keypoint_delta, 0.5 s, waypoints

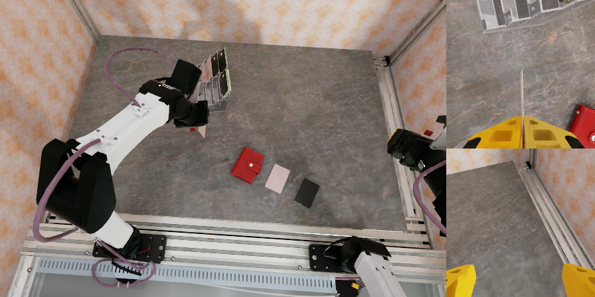R 436 499 219, 31 58 75, 93 0 -38, 66. L -59 667 362, 30 91 27, 95 -29 -6, 0. Camera 780, 1 93 37, 100 -1 0

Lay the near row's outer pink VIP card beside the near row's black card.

R500500500496500502504500498 L649525408557473467570478472
